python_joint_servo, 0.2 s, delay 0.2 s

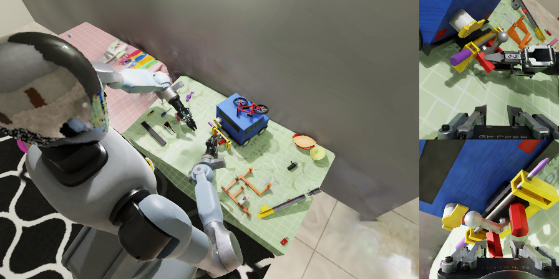R joints -42 67 -32 83 99 19 12, 538 59 42, 81 46 -37, -9 -52 -85, 31. L joints 0 -49 65 -44 -67 9 73, 499 170 65, -8 -85 -53, -79 -27 55, 27. Camera -15 -393 1122, 41 36 -84, 67 -75 0
right.servo_j([-0.731, 1.176, -0.555, 1.449, 1.728, 0.326, 0.210])
right.gripper.move(0.031)
left.servo_j([-0.004, -0.860, 1.139, -0.762, -1.173, 0.150, 1.275])
left.gripper.move(0.027)

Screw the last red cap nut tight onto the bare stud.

right.servo_j([-0.623, 1.196, -0.653, 1.539, 1.576, 0.298, 0.609])
